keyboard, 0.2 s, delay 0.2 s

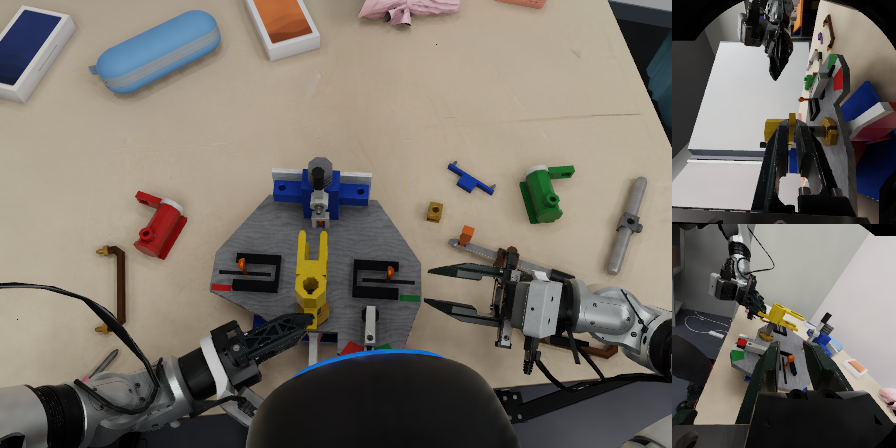R 105 544 211, -98 2 17, 15 -46 88, 26. L -34 569 181, 89 1 46, 0 100 -1, 7. Camera 696, 0 89 46, 100 0 0

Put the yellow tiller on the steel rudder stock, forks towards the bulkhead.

L> f7 x7
